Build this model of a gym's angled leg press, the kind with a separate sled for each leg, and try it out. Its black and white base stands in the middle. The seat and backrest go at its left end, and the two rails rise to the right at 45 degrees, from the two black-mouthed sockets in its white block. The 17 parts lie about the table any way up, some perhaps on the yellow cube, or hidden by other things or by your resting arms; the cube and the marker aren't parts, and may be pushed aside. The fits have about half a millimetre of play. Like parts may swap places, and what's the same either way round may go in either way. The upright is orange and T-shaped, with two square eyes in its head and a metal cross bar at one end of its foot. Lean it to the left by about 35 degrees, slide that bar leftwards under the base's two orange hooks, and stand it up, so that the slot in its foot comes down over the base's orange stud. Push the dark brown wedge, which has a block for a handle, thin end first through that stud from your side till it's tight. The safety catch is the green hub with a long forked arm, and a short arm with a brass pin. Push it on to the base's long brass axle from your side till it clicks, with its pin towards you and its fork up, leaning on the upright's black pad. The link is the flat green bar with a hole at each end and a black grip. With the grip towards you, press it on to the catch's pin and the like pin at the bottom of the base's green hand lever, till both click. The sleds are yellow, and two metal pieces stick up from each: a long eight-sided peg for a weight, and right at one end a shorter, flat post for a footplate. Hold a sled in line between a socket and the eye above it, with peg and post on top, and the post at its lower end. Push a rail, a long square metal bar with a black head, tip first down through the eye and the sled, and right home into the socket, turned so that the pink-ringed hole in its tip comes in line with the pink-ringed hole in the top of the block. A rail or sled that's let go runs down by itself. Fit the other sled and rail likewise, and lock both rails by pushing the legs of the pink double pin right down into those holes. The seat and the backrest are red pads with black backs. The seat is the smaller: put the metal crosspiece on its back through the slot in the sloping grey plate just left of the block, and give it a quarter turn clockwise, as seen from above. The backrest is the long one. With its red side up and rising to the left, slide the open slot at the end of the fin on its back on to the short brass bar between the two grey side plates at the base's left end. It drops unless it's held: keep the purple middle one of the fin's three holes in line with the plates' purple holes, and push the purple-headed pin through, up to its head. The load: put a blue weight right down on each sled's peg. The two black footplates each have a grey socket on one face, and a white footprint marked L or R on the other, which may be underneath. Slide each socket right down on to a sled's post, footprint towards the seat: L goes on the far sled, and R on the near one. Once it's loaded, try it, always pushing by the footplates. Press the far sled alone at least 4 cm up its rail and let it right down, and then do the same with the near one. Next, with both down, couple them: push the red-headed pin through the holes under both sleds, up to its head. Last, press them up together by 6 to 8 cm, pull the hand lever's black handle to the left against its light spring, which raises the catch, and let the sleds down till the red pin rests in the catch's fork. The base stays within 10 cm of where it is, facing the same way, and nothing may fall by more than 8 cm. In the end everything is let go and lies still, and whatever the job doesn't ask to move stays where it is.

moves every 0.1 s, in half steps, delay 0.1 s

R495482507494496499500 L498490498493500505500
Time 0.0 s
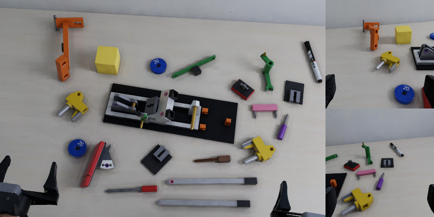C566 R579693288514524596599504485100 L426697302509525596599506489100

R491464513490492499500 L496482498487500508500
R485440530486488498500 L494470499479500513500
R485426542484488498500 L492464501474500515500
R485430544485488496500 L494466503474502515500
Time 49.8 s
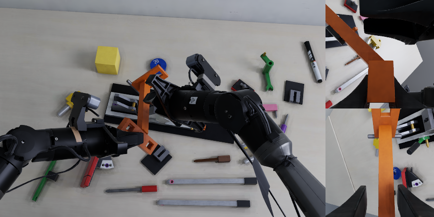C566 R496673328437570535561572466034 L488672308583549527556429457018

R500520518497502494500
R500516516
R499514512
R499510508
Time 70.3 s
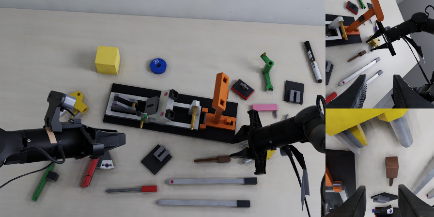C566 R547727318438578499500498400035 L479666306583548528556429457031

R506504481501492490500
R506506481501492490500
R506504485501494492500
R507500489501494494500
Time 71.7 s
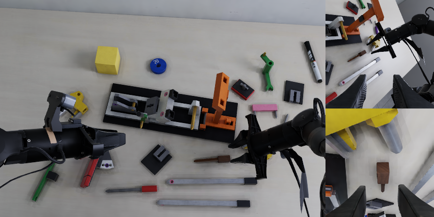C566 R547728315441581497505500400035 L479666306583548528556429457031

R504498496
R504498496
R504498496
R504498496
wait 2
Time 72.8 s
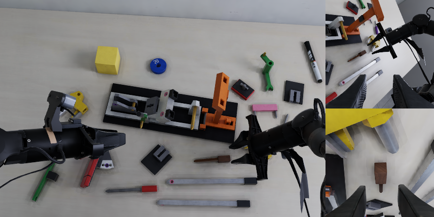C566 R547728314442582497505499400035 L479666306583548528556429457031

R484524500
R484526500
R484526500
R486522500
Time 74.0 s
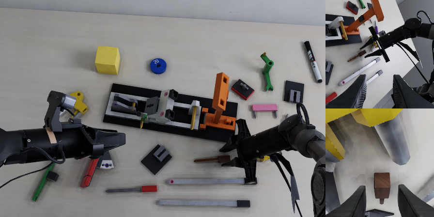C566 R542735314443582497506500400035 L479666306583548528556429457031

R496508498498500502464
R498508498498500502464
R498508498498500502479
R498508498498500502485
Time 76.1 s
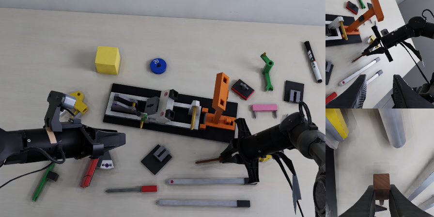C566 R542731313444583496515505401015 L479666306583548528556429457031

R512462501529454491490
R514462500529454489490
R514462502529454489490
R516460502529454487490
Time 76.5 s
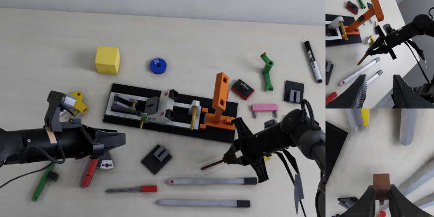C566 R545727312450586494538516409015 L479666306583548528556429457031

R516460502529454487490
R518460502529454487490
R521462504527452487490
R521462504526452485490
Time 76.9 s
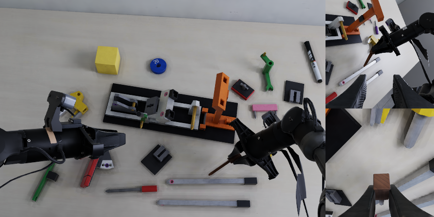C566 R547723312457590495560524424015 L479666306583548528556429457031

R523462503526454485490
R522462501526454483490
R522464501524454483490
R523466503524454481490
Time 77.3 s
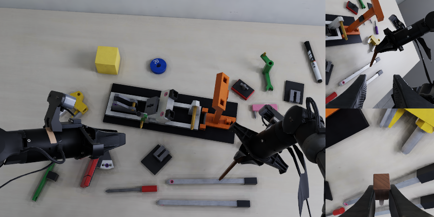C566 R550720311465593496578527444015 L479666306583548528556429457031

R525466503524454481490
R525468503522454481490
R527468503522452481490
R525470503522452479490
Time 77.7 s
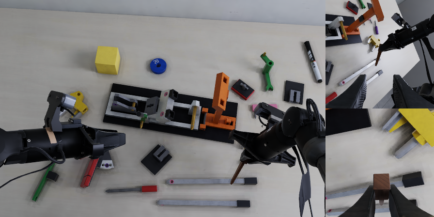C566 R553717310474596497591524467015 L479666306583548528556429457031

R525470503522454479490
R525472503519454478490
R525476503518454478490
R525478503518454478490
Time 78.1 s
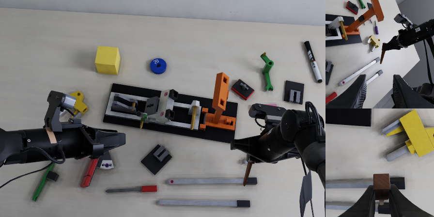C566 R557715310484599500598516494015 L479666306583548528556429457031

R524480501516454478490
R524482501516454478490
R524486499513454476490
R522488501513454476490
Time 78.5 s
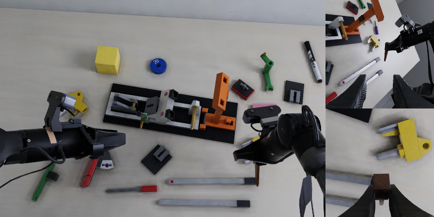C566 R560714309494600503598505519015 L479666306583548528556429457031

R521488504513454476490
R519488506514454478490
R517488508514452478490
R515488508513452476490
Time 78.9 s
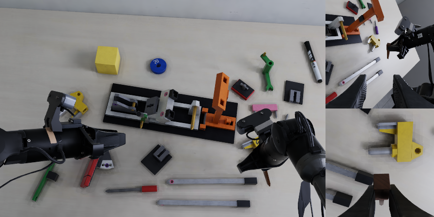C566 R562714308504600506590494543015 L479666306583548528556429457031

R513488511513452476490
R511488511511454477490
R512488513512454478490
R510488513512454478490
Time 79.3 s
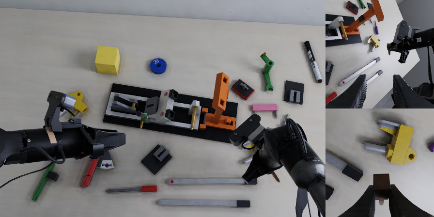C566 R564714308513599511574483565015 L479666306583548528556429457031

R508488513510454479490
R504486514509452477490
R502488516509452477490
R500488516510452479490
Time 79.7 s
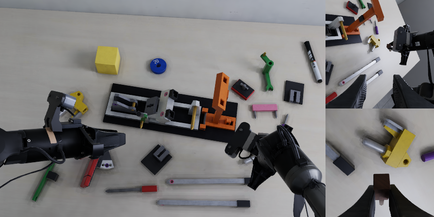C566 R564715308521596516553475581015 L479666306583548528556429457031

R498488516510454479490
R494488517508454479490
R492488517508454479490
R488490518508452479490
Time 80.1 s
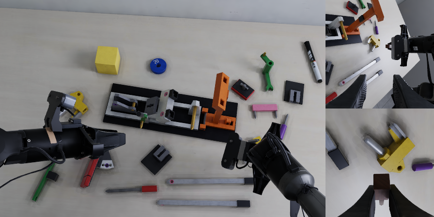C566 R563715309526594523527470591016 L479666306583548528556429457031

R488492518508452479490
R484494518505452477490
R484494518505454477490
R482496518506454479490
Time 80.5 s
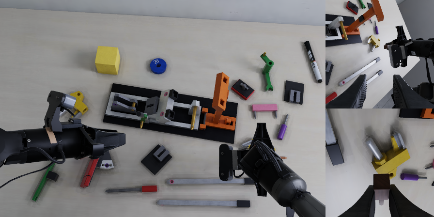C566 R561716310529590531499467595016 L479666306583548528556429457031

R480500518504452479490
R478502517504452479490
R478502517503452477490
R476504517503452477490
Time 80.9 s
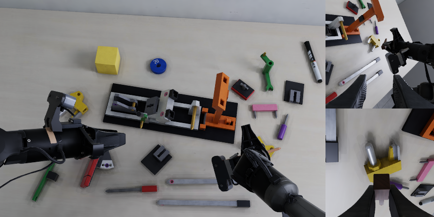C566 R558717312530587539472469591016 L479666306583548528556429457031

R476504519504452479490
R474504519502452480490
R472506517502452480490
R472508515502452480490
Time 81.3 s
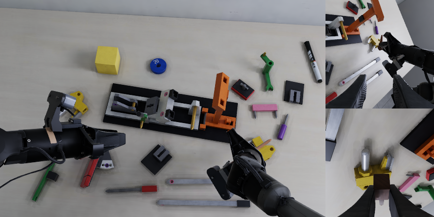C566 R554719313528584546447474580016 L479666306583548528556429457031

R472510515502452480490
R472512515500450482490
R469512514500450482490
R469516512500450482490
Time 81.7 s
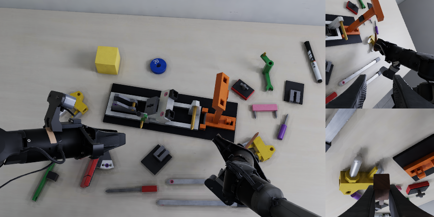C566 R550722314523582552425481564016 L479666306583548528556429457031

R469518510498450482490
R471518507498452482490
R472516505498458484490
R478510505499468490490
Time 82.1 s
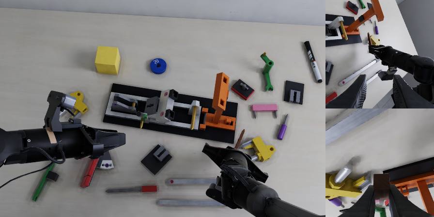C566 R546726315517582555410490543016 L479666306583548527556429457031

R480508504499474492490
R482506504499476492490
R484506502499476492490
R486506502499478492490
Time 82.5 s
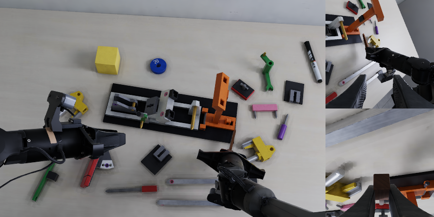C566 R543728314513582555405495530016 L479666306583548527556429457031

R486506500499478494490
R488504501499482494490
R488502503502486496490
R492500503502490498490
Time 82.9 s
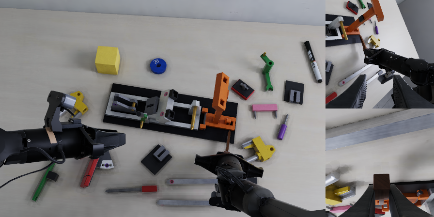C566 R542730314510583555402499521016 L479666306583548527556429457031

R495496505502494500490
R496496504
R496494504
R496494504
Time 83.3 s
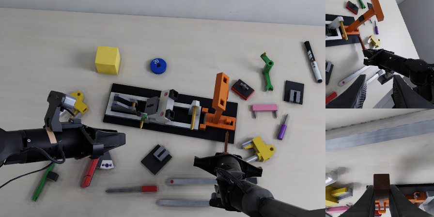C566 R541730313509583555402499518016 L479666306583548527556429457031

R496494504
R499494506
R499494506
R496494504
R496494504
R496494504
R498494504
R496494504
R496494504
R498494504
R499494506
R499494506
R496494504
R496494504
R496494504
R498494504
R498494504
R498494504
R496494504
R496494504
R498496504
R499496506
R498496504
R498496504
R498496504
R498496502
R496496502
R496496502
R498496504
R498496504
R498496504
R498496504
R498496504
R498496504
R496496502
R496496502
R498496502
R498496504
R498496504
R498496502
R496496502
R498496502
R498496504
R498496504
R498496502
R496496502
R496496502
R498496502
R498496504
R499498508
R499498512
R500500514
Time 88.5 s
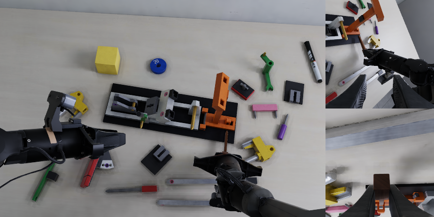C566 R541730314509583555401500517016 L479666306583548527556429457031

R502500518
R500500520
R499498522
R497496523
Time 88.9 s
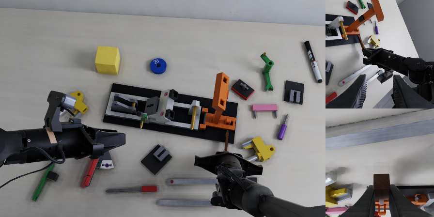C566 R542731315509583554401500516016 L479666306583548527556429457031

R499496524
R499496524
R499498524
R498496520
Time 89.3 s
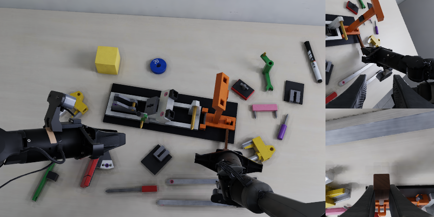C566 R542732316509584554401500516016 L479666306583548527556429457031

R498492520
R498490520506502499490
R498490520506502499490
R498488520506502501490
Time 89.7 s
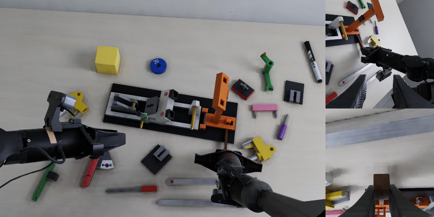C566 R542733316508584554401500516016 L479666306583548527556429457031

R500488520506502499490
R500488520506502499490
R500488520
R500488520506502499490
R500488520
R500488520506502499490
R500488520506502499490
R500488520
R500488520506502499490
R500488520506502499490
R500488520506502499490
R500486520506502499490
R500488520
R500490514
R497492508504502500490
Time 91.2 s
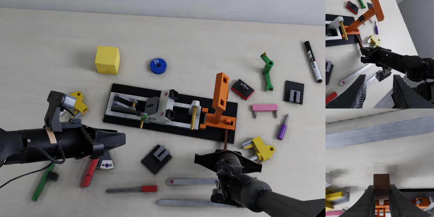C566 R542733316508584554401500516016 L479666306583548527556429457031

R496492502
R498492504
R500492500
R499494494
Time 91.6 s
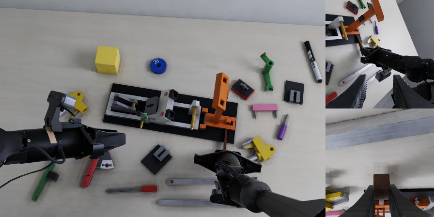C566 R542733316508584554401500516016 L479666306583548527556429457031

R501494494
R504492498
R504490502
R504490504
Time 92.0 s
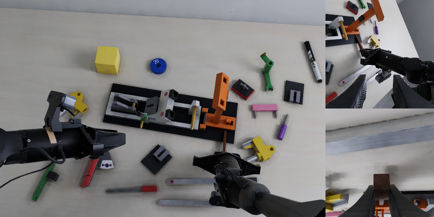C566 R541733315509584554401500516016 L479666306583548527556429457031

R504490504
R504490504
R504490504
R504490504
R504490504
R504490504
R504490504
R502492504
R502494502
R502494502
R502494502
R502494502
R502494502
R502494502
R502494502
R502494502
R502494504
R502494502
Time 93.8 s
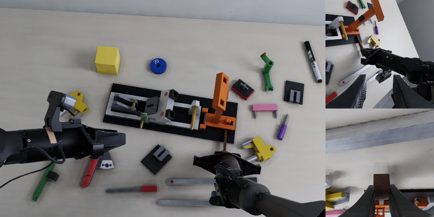C566 R541733315509583554401500516016 L479666306583548527556429457031

R500496502
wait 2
R500496498
R500494496
R499494494
R501496492
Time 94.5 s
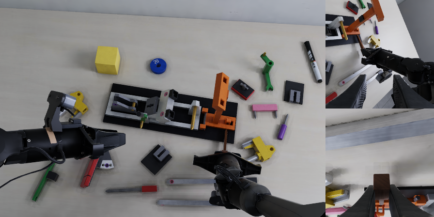C566 R541732315509583555401500516016 L479666306583548527556429457031

R501498494
R502498496
hold
hold
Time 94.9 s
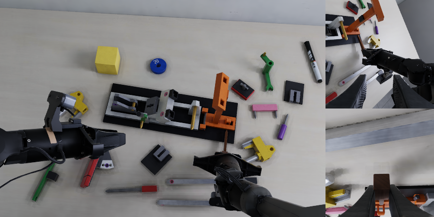C566 R541731314509583555401500517016 L479666306583548527556429457031

hold
hold
R502500504
R501500510
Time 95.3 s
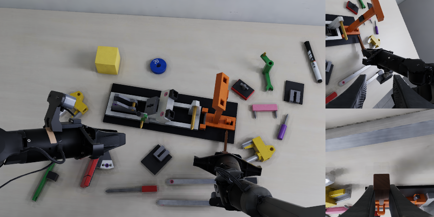C566 R541731314509583555401500517016 L479666306583548527556429457031

R502500514498500500490
R500500518
R499500522
R497500523
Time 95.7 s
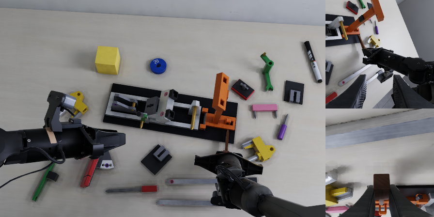C566 R542731315510583555401501517016 L479666306583548527556429457031

R495502523
R494504521
R494504517
R493504513
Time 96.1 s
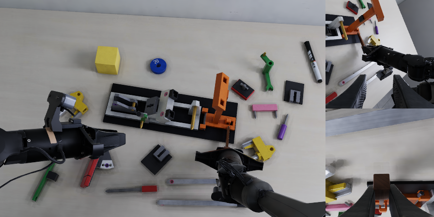C566 R543731317510583555401501517016 L479666306583548527556429457031

R491504509
R491504509
R491504509
R491504509
R493504507
R493504507
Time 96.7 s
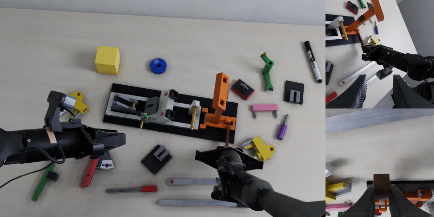C566 R543731318510583555401501517016 L479666306583548527556429457031

R495504507
R495502507
R495502507
R495502505
R496502504
R496502504
R496502504
R496502504
R496502504
R495502505
R496502504
R496502504
R496502504
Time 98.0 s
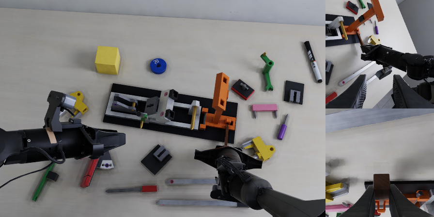C566 R542731318510583554401501516016 L479666306583548527556429457031

R496502504
R496502504
R496502502
R496500502
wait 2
R498500504
R501500506
R501502508
R501502508
R501502508
